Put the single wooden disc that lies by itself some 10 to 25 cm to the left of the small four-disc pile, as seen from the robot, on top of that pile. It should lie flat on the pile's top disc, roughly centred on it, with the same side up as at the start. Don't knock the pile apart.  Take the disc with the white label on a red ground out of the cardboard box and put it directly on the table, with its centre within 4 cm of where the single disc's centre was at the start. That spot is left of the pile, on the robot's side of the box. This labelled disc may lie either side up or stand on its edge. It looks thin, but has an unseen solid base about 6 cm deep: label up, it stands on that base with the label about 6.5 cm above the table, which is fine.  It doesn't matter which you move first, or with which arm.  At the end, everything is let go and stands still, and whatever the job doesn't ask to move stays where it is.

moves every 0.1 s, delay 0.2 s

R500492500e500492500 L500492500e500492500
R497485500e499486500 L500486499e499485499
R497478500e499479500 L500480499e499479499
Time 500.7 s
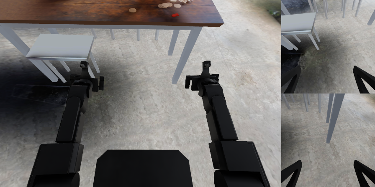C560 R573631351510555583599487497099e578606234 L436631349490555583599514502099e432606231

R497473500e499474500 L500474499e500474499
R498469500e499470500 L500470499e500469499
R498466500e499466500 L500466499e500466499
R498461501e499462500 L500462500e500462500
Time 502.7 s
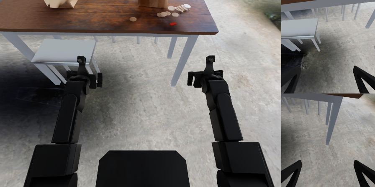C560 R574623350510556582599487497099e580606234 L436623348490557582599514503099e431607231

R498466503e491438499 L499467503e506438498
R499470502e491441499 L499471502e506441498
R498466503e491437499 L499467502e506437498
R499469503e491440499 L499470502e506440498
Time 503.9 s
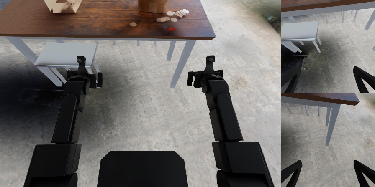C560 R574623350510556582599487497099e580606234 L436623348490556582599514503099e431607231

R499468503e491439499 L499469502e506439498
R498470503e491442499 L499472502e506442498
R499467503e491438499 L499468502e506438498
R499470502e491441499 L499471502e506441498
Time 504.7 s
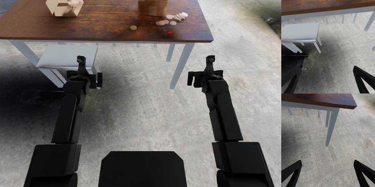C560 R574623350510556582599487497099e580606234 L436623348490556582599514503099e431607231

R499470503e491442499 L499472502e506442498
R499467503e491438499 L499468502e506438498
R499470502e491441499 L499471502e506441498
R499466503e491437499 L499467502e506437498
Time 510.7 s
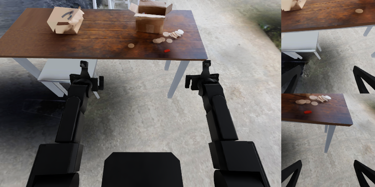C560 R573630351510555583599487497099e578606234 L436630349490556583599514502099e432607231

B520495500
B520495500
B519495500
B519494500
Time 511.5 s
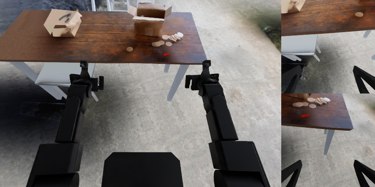C560 R573630351510555583599487497099e578606234 L436630349490556583599514502099e432607231

B520495500
B520495500
B520495500
B520494500
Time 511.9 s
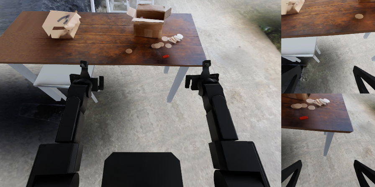C560 R573630351510555583599487497099e578606234 L436630349490556583599514502099e432607231

B520494500
B520494500
B520494500
B520495500
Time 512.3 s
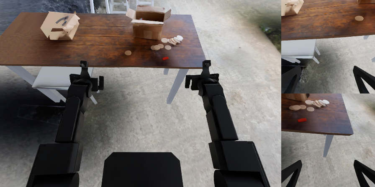C560 R573630351510555583599487497099e578606234 L436630349490556583599514502099e432607231

B520495500
B520495500
B520495500
B520494500
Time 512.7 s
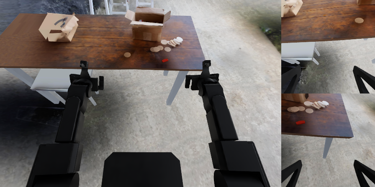C560 R573630351510555583599487497099e578606234 L436630349490556583599514502099e432607231

B520494500
B520494500
B520494500
B520495500
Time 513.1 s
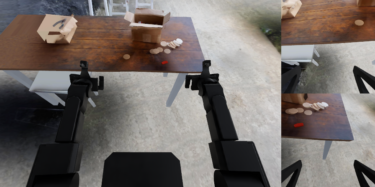C560 R573630351510555583599487497099e578606234 L436630349490556583599514502099e432607231

B520495500
B520495500
B520494500
B520494500
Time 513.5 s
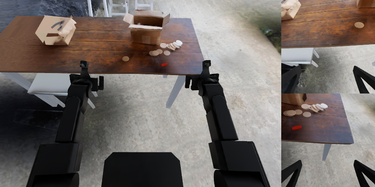C560 R573630351510555583599487497099e578606234 L436630349490556583599514502099e432607231

B520494500
B520494500
B520495500
B520495500
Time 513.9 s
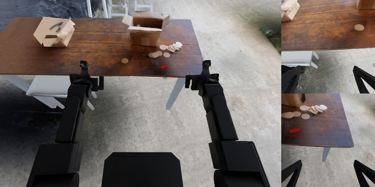C560 R573630351510555583599487497099e578606234 L436630349490556583599514502099e432607231

B520495500
B520495500
B520494500
B520494500
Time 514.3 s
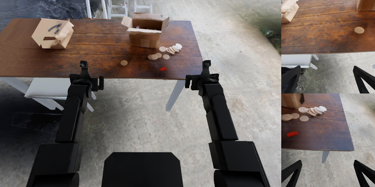C560 R573630351510555583599487497099e578606234 L436630349490556583599514502099e432607231

B519494500
B519494500
B519495500
B520495500
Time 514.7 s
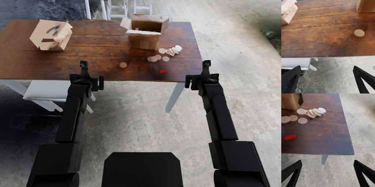C560 R573630351510555583599487497099e578606234 L436630349490556583599514502099e432607231

B520495500
B520494500
B520494500
B520494500
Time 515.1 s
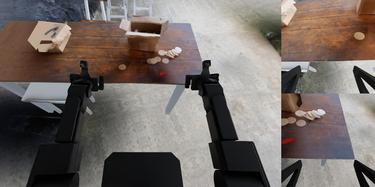C560 R573630351510555583599487497099e578606234 L436630349490556583599514502099e432607231

B520494500
B520495500
B520495500
B520495500
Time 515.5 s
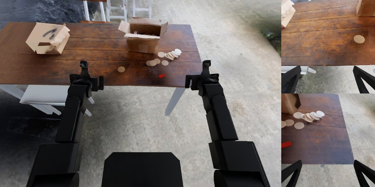C560 R573630351510555583599487497099e578606234 L436630349490556583599514502099e432607231

B520495500
B520494500
B520494500
B520494500
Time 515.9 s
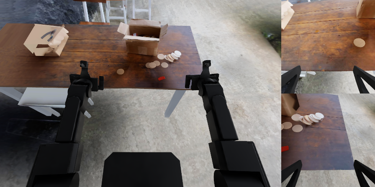C560 R573630351510555583599487497099e578606234 L436630349490556583599514502099e432607231

B520494500
B520495500
B520495500
B520495500
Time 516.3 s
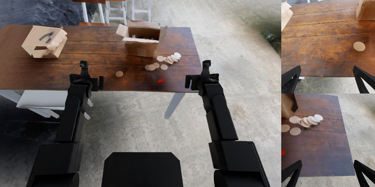C560 R573630351510555583599487497099e578606234 L436630349490556583599514502099e432607231

B520494500
B520494500
B520494500
B520494500
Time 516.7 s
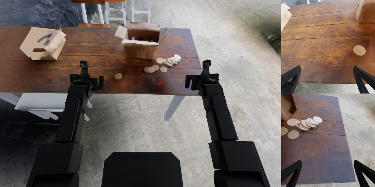C560 R573630351510555583599487497099e578606234 L436630349490556583599514502099e432607231

B520495500
B520495500
B520495500
B520495500
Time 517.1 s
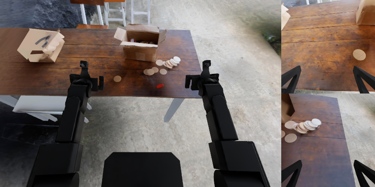C560 R573630351510555583599487497099e578606234 L436630349490556583599514502099e432607231

B520494500
B520494500
B519494500
B519494500
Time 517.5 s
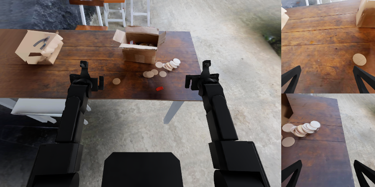C560 R573630351510555583599487497099e578606234 L436630349490556583599514502099e432607231

B519495500
B520495500
B520495500
B520494500
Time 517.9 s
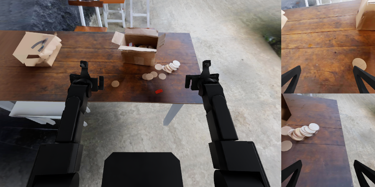C560 R573630351510555583599487497099e578606234 L436630349490556583599514502099e432607231

B520494500
B520494500
B520494500
B520495500
